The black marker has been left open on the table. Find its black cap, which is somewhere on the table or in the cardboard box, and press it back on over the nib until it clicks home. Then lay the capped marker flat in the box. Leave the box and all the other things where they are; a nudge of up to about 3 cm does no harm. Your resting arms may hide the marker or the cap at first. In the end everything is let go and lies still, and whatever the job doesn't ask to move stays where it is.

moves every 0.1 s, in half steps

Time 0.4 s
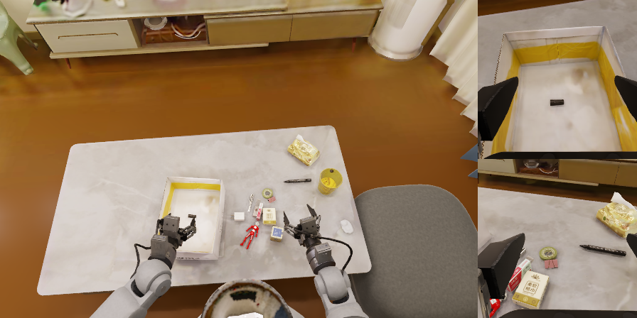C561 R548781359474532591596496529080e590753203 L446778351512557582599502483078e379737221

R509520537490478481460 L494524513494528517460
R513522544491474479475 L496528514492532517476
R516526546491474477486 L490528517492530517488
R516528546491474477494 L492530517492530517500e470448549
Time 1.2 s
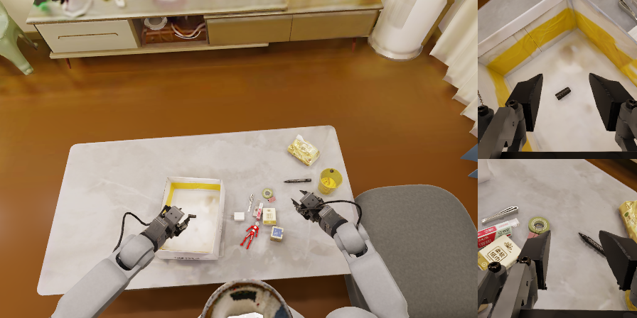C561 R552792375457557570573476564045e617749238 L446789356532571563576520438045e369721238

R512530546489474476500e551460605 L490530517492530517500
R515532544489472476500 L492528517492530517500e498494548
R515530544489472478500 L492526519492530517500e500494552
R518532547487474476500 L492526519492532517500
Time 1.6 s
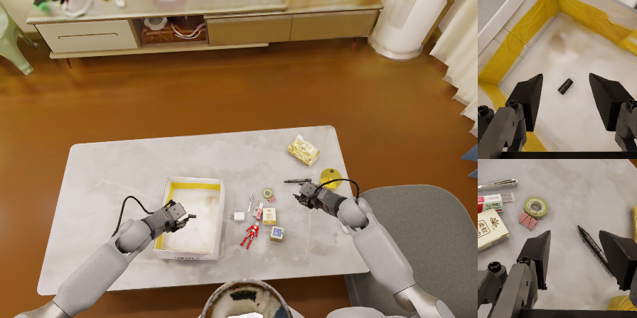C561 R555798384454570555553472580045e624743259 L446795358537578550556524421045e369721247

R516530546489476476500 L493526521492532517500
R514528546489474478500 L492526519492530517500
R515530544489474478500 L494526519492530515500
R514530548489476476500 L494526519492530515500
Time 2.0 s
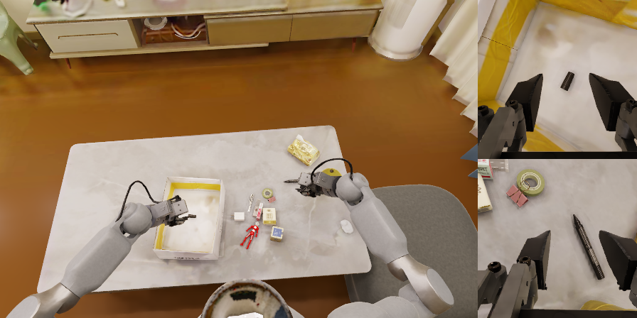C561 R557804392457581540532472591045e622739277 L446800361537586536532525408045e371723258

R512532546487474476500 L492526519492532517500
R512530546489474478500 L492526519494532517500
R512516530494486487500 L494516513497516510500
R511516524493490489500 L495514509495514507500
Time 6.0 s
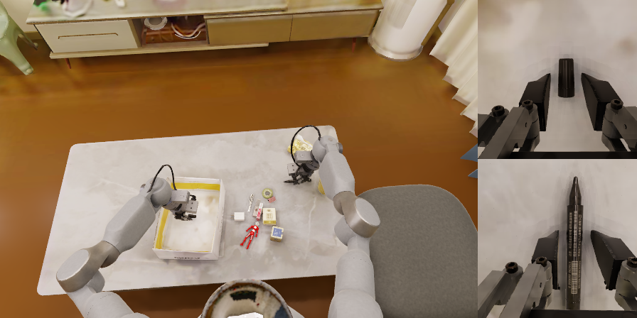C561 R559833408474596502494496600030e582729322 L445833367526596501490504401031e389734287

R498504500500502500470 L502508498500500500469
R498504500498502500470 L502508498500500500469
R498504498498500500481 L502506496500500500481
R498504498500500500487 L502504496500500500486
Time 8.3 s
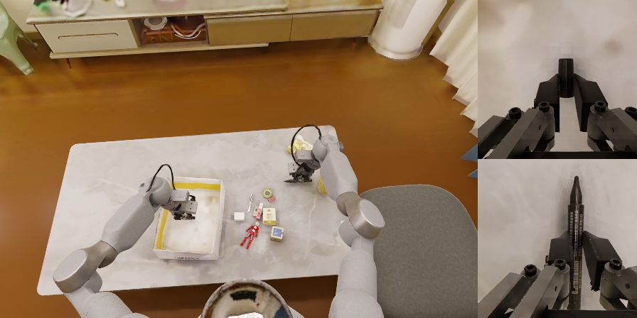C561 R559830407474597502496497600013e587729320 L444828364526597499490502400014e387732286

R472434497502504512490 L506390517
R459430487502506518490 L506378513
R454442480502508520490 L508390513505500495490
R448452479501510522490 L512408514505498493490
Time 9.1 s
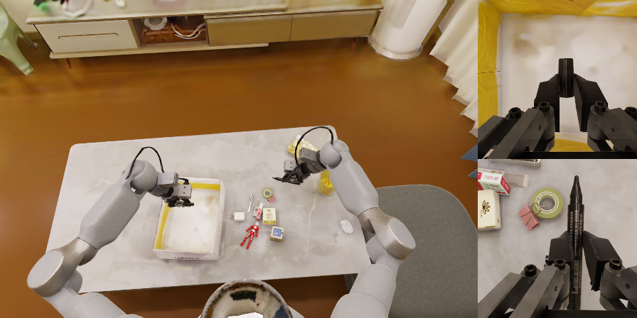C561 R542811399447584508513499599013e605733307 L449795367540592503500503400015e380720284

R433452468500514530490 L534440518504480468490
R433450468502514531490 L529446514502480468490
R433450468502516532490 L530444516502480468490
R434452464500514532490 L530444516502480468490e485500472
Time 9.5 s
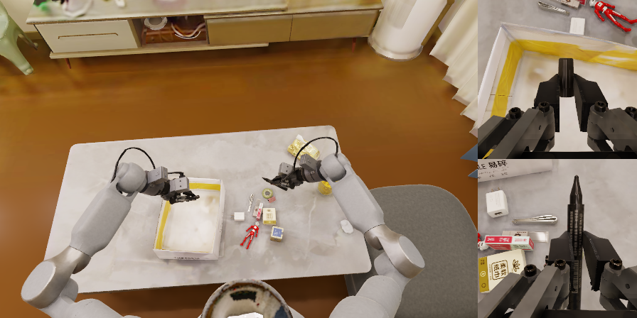C561 R528803392431570516525503597013e610739296 L456784369560579510515501401015e377722278

R434452464500514530490 L531444514502480468490e488502470
R436450466500516530490 L529444514502480468490
R436450464500516532490 L531444514502480468490
R436450464502514531490 L531444514502480468490
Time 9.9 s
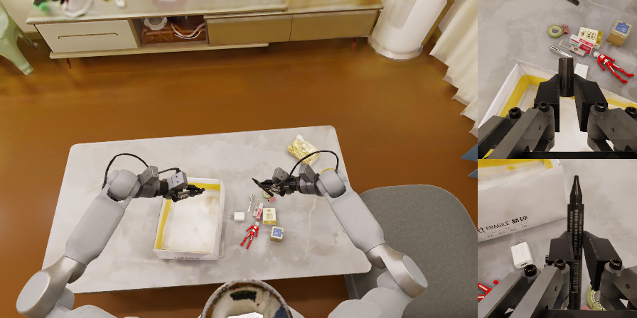C561 R516794386419553525536510593013e612747284 L463774371575563521530495405015e375724271

R434450464502514531490 L531444512502480468490
R432448463500514532490 L531444512502480468490
R434450464500516532490 L531444510504480468490
R436448464502516532490 L531442510504480466490
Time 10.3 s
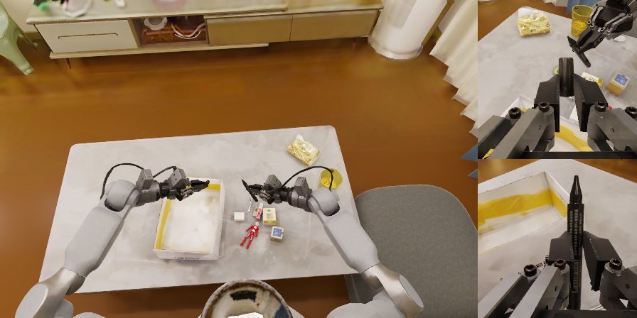C561 R503785379413535536544519588013e608755271 L469764374584543533543487411015e375728265

R434448462502514532490 L533444508502482466490
R436448464500514532490 L533444510502482468490
R436448464500516532490 L533442510502480468490
R438448464500516532490 L535440508502480468490
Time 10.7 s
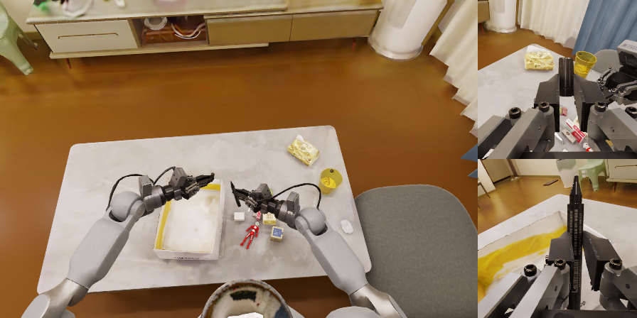C561 R490777372413515546549530582013e601763259 L475754376586522547551475418015e376733259

R438450464500514532490 L535440506502482468490
R451458472501512524490 L528456501503486474490
R466470480500508516490 L518474498502490482490
R476476485501504512490 L512480499502492486490
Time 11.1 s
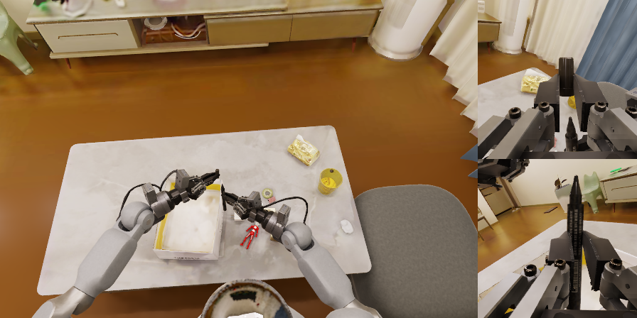C561 R481770367416502553550538578013e593768250 L480749377583508555554466423015e378737255

R483482490501504508490 L510480501503496490490
R487486492501502506490 L506490497503498494490
R489486495501502506490 L502496496503496494490
R489486495501502506490 L503500494502496496490
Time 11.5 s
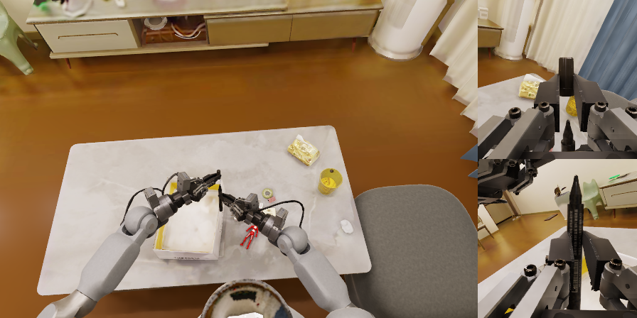C561 R479769366417498556550540577013e590769247 L481749376582504557555464425015e378739253

R491488495 L502496496
R494490497 L502496496
R498492500 L500500496
R498492500 L500500496
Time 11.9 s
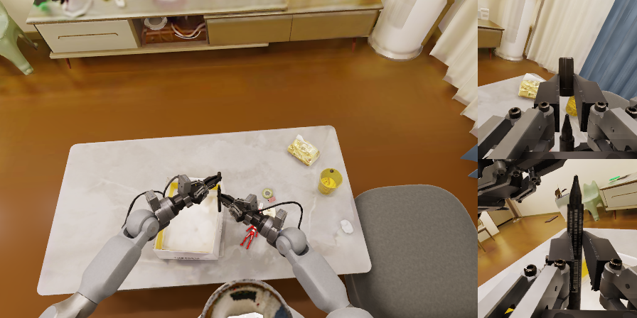C561 R478768365417497556550541576013e589769247 L482751375581504558555464425015e378739252

R498492500 L500494500
R498494500 L500490502
L500490502
L500490502
L500490502
L500490502
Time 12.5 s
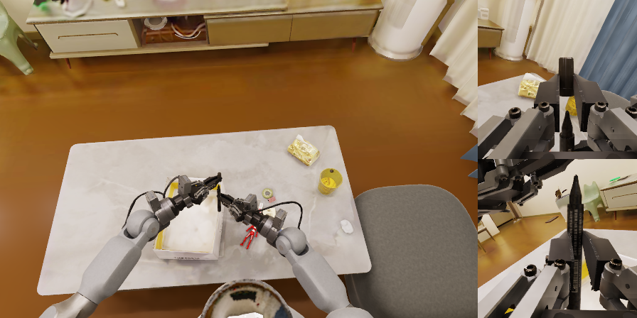C561 R478768365417497556550541577013e589769247 L482751375582504558555464425015e378739252

L498492502
L498496502
hold
hold
L498500498
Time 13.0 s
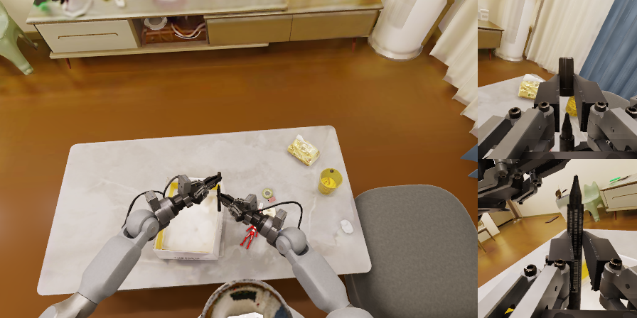C561 R478767365417497556550540577013e589769247 L482750375582503558555464425015e378739252

L499502496502500500490
L497508494504502500490
L495512491504502500490
L493518493
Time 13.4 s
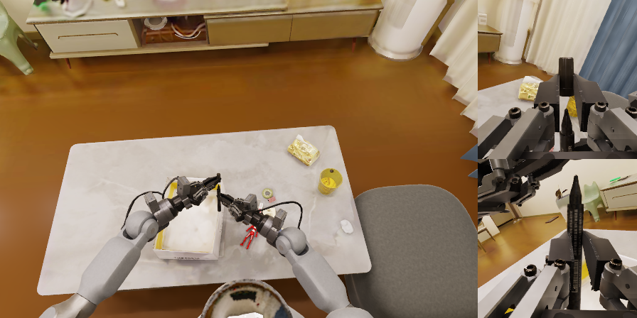C561 R478767365417497556550540577013e589769247 L481751373582502557554467423015e378739251

L497520492
L499522490
L499524490
L499526488
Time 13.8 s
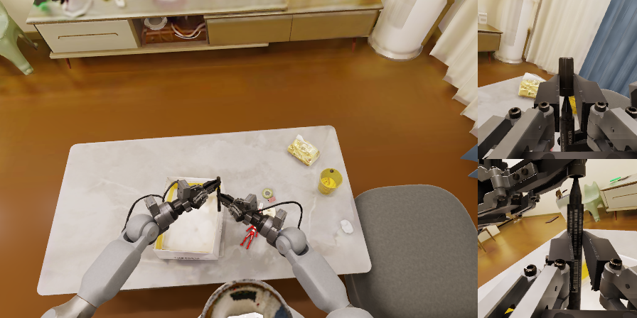C561 R478767365417497556550540577013e589769247 L481754372582502557554467423015e378739250

L499526488
L499526488
L499524488
L500528486
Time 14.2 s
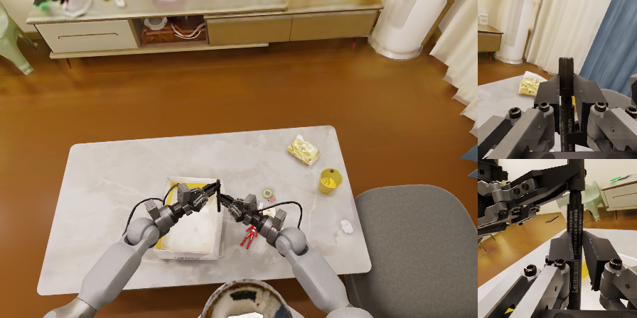C561 R478768365417497555550540577013e589769247 L480757370582501558555467423015e378739248

L502532486
L501526490
L501524490
L501530488
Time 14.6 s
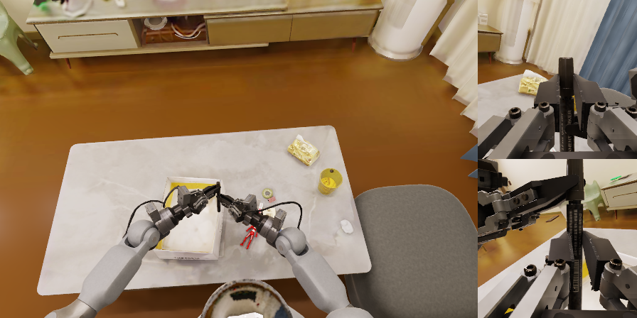C561 R478768365417497555550541577013e589769247 L480758369582500558555467423015e378740247

R502498502 L502534486
R502496502 L502536484
R501494504 L502536484496502503490
R503492504 L504534486496502503490
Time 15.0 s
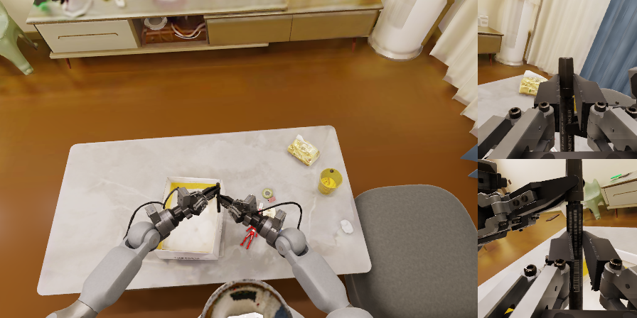C561 R478769365417498555549541577013e589769247 L480759369581499558555468423015e378740247

R503492504 L504532486494502503490
R503490506 L504532486494502503490
R503490506 L503532488494502503490
R503490506 L503530488494502503490
R503490506 L503530488494502503490
R503490506 L503530488494502503490
R503490504 L503530488494502503490
R503490504 L503530488494502503490
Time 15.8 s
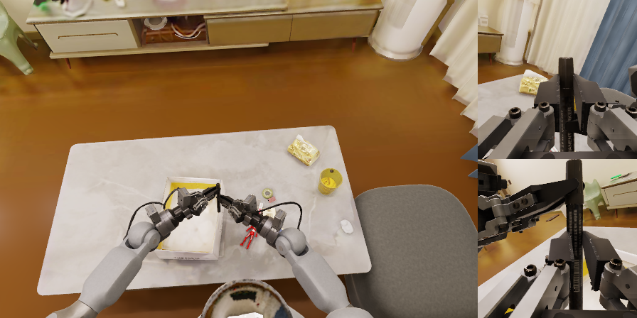C561 R478769365417498555549541577013e589769247 L480760369582500558555468423015e378740247

R501492504 L503528488494502503490
R501492504 L503528488494502503490
R501492504 L503528488494502503490
R501492504 L503528488494502503490
R501492504 L503528488494502503490
R501492504 L503528488494502503490
R501494504 L503528488494502503490
R501494504 L501528488494502503490
R501494504 L501528488494502503490
R501494504 L503530488494502503490
R502494502 L503528488496502503490
R502494502 L503526488
R504496500500500500533 L501524490
R504498499500500500532 L501520492
R518506486500500498526 L500510496498500500490
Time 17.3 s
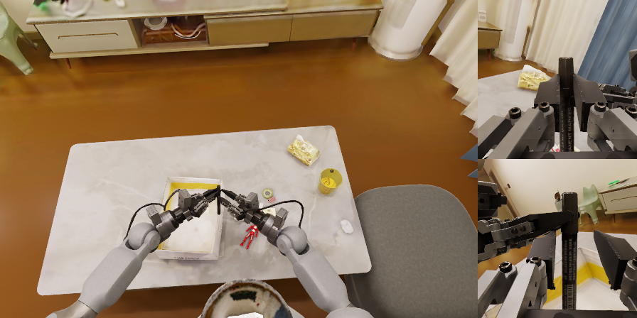C561 R480766366418495556550540577039e590768246 L480762367582501557554468423015e378740247

R526522465496496498509 L500496502
R545520461 L498498504502500500490
R559520463 L496500503502502502490
R550520468 L496498503502502502490
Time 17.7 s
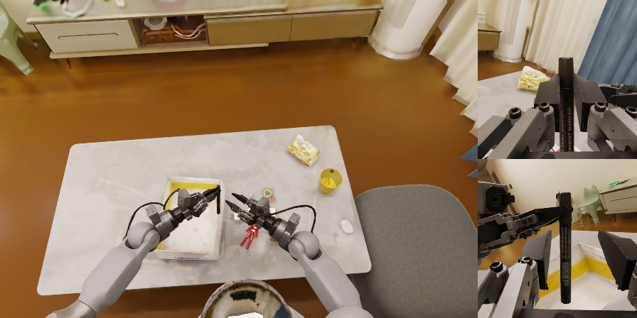C561 R490765361417495556550540577044e597765241 L480761368583501556554469422014e378740247

R552518474 L494506501505506507490
R559514477 L492514501506510513490
R565514480 L488518502504508513490
R565514482 L486526500508512519490
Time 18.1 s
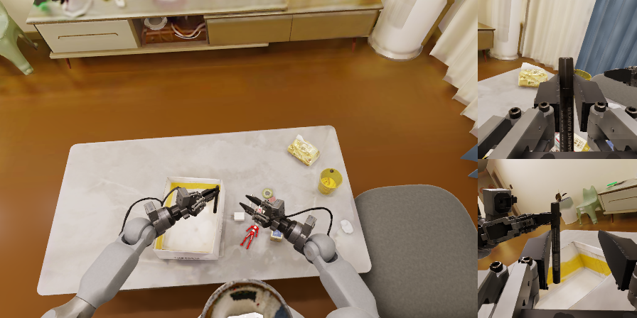C561 R503763359417495556549540577044e605760236 L479763367586506550550478417014e378739249

R566514484 L484538496509520525490
R544516489 L486524502506512517490
R524520489 L483526504506510517490
R520518486 L487538494509520523490
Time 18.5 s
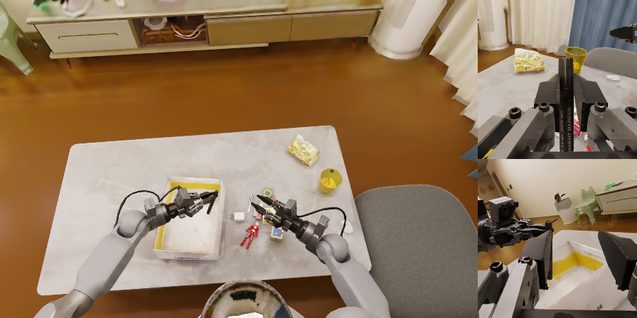C561 R511762358417495556549540577044e610756234 L477770366590517540542490410014e377737254

R514520488 L480540502511522528490
R501522490 L482538502513520528490
R496522487 L482538500513520528490
R496522487 L482538498511522528490
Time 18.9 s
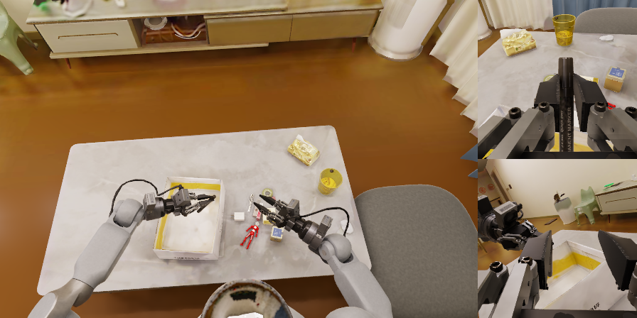C561 R513762358417495556550540577044e611755234 L473778365590533527526507404014e378735260

R496522487 L482538500511522526490
R495522489 L484538500511520526490
R495522489 L484538498511520528490
R497518492 L484536496513522528490
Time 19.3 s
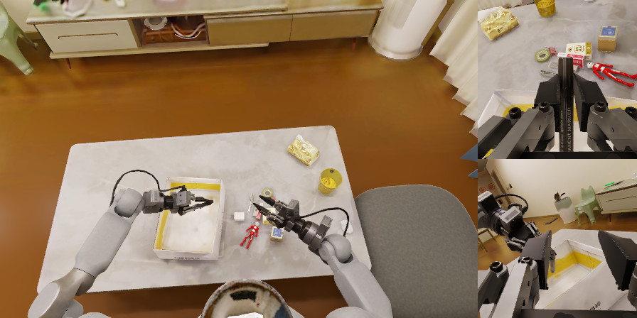C561 R513762358417496556550540577044e611755233 L469786364585549516508519402014e379734267

R497518492 L484536498513522526490
R497518492 L484538498511522526490
R497518492 L484538498511522528490
R497516492 L486536496513522528490
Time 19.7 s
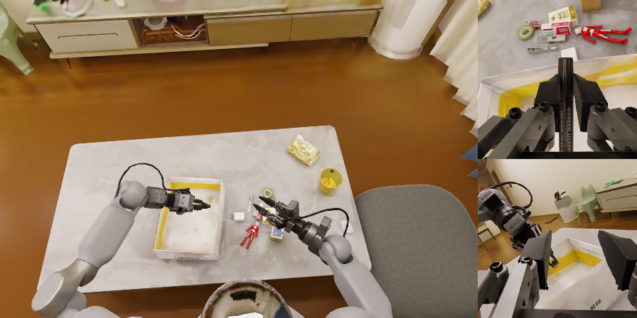C561 R513763357417496555549540577044e611755233 L465795363575565508487527405014e380732273

R499510496 L486534496513522528490
R500506498 L489536495511524528490
R498506498 L491534495511524526490
R498506498 L489536495511522526490
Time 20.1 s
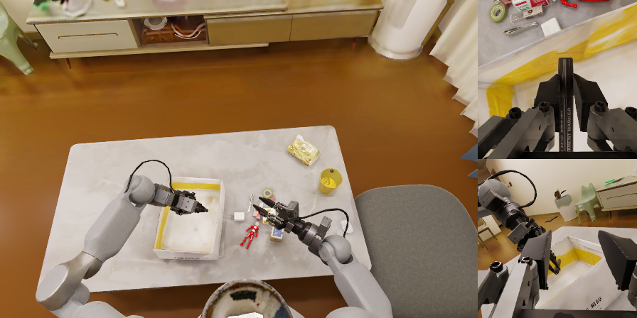C561 R512764357417497555549541577044e611755233 L462803362561579503465530411014e382731277

R500504498 L485536494511522528490
R500504500 L489534493513524526490
R500504500 L491536493511522526490
R500504498 L491540493509520523490
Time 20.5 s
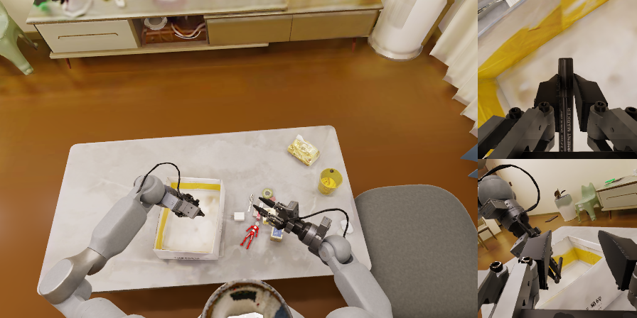C561 R513764357417497555549541577044e611755233 L458811361544590502445528421014e383730280

L497542496508518517490
L497548496506512513490
L500552498503506508490
L501550494
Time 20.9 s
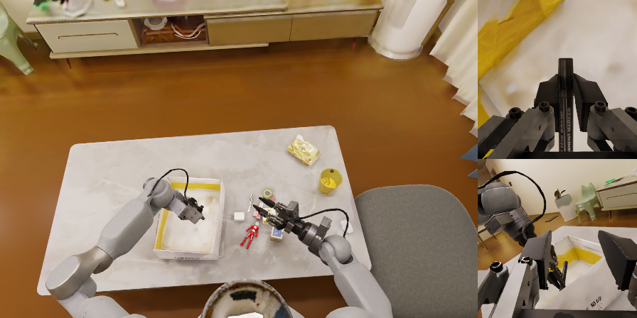C561 R513764357417497555549541577044e611755233 L457820361536593503437527427014e385732282

L500544496
L498526498
L500522498
L502522498
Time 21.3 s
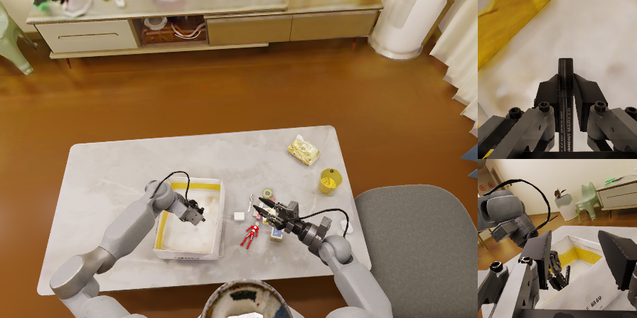C561 R513764357417497555549541577044e611755233 L457825361536593503437526427014e386734283

L502524496
L502520496
L500518498
L500514496
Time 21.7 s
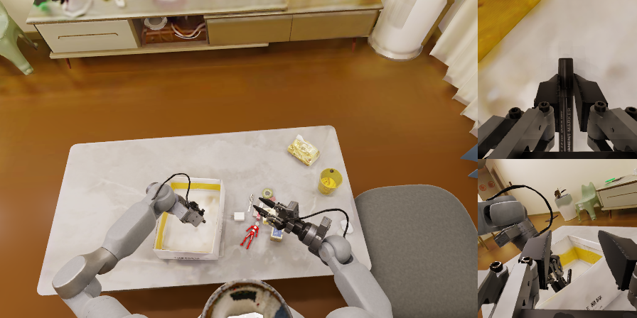C561 R513764357417497555549541577044e611755233 L457829361536593502437526427015e387735283

L502514498
L502516498
L502516496
L500510496
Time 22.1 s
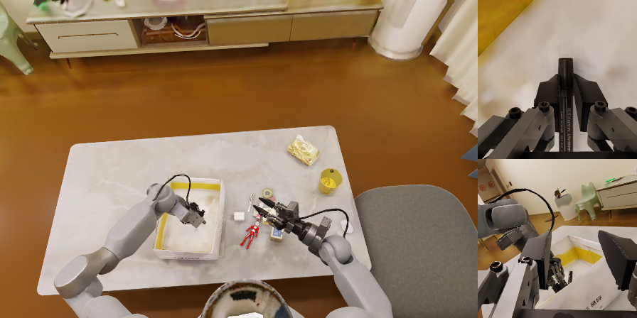C561 R513764357417497555549541577044e611755233 L457831361536593502437526427015e388736283

L502504498
hold
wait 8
L500500500500500500526
L500500500500500500526
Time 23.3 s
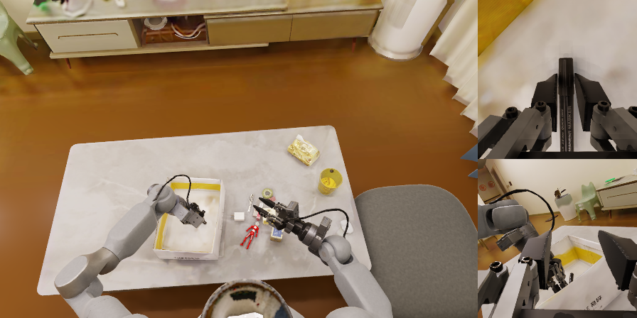C561 R513764357417497555549541577044e611755233 L457831361536593502437526427026e388736283

L500500500500500500521
L500500500500500500506
hold
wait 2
L500488500
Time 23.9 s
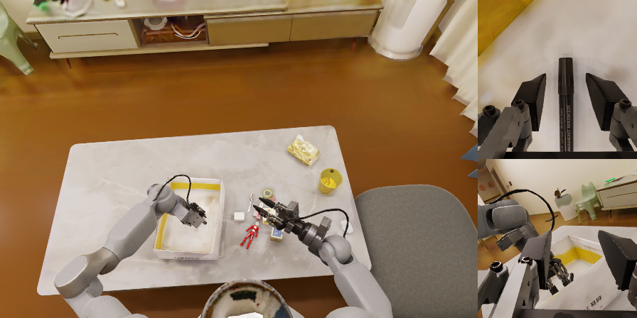C561 R513764357417497555549541577044e611755233 L457831361536593502437526427039e388736283

L500476500
L498448502
L497426506
L501404508
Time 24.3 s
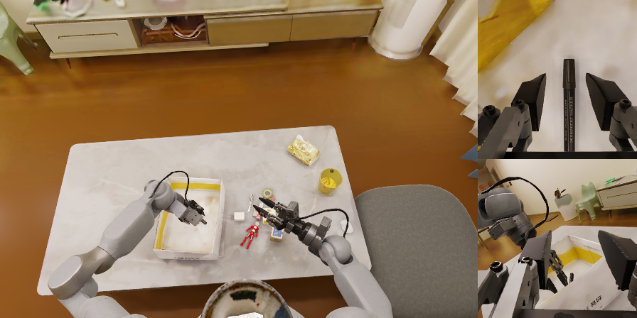C561 R513764357417497555549541577044e611755233 L457821360536593501437525426039e385732282

L503394506
L501388506
L501388504
L500404504
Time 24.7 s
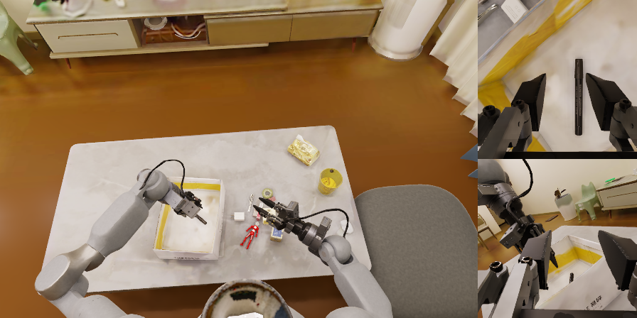C561 R513764357417497555549541577044e611755233 L457800360536593501437526426039e381725283

L501418504e483450508
L500444502e485452508
L496462503
L498484500
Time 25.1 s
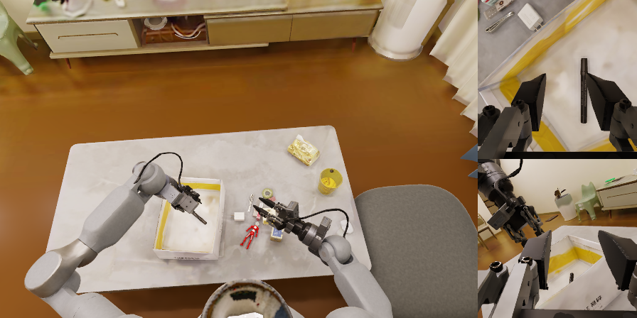C561 R513764357417497555549541577044e611755233 L457789361537593502437526427039e379718284

L498494500
L498496500
hold
hold
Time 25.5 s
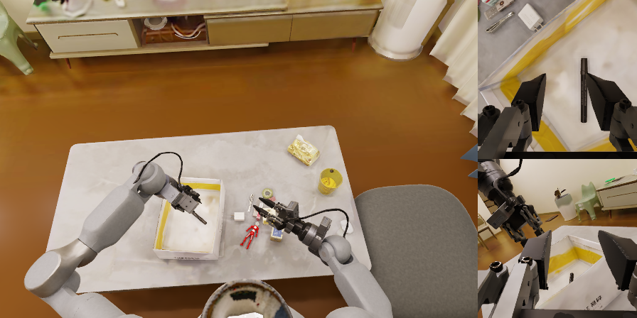C561 R513764357417497555549541577044e611755233 L457789361537593502437526427039e379718284

hold
hold
hold
hold
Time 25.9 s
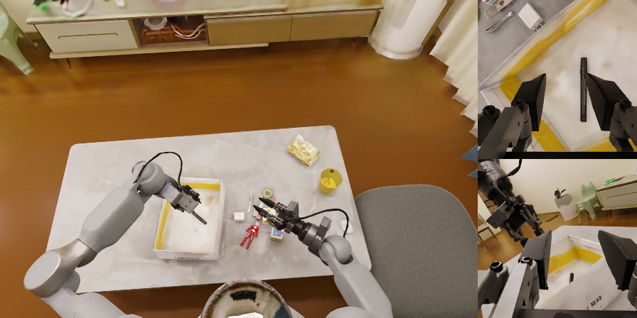C561 R513764357417497555549541577044e611755233 L457789361536593502437526427039e379718284

hold
hold
hold
hold
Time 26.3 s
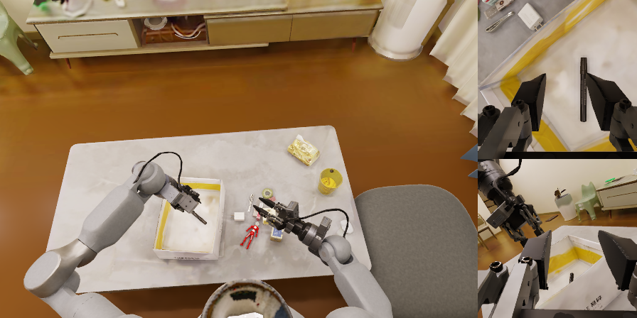C561 R513764357417497555549541577044e611755233 L457789361536593502437526427039e379718284

done
